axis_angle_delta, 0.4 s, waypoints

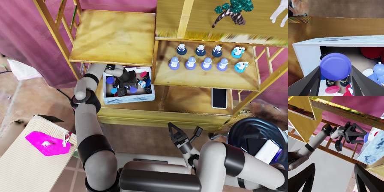R 263 -75 164, 73 62 31, 40 -2 -92, 58. L 472 117 108, -16 -44 -89, -5 90 -44, 43. Camera -28 40 1135, 41 1 -91, 6 -100 1

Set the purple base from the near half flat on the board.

right position: 0.0 0.0 0.0; gripper: 5.7
left position: -6.5 -5.1 4.4; rotation: -0.74 0.57 0.35 24.4; gripper: 3.8
